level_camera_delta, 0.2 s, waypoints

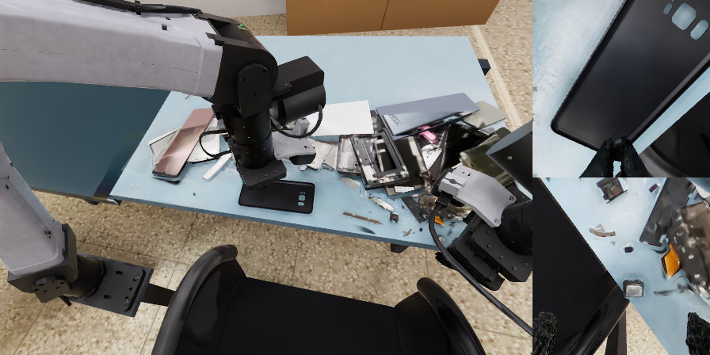R 245 401 114, -18 97 17, 74 2 68, 81. L -58 401 233, -5 100 -2, 38 0 -92, 7. Camera 452, -10 85 52, 99 12 0

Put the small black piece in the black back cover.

R500490508506502502501 L507497505501497496493
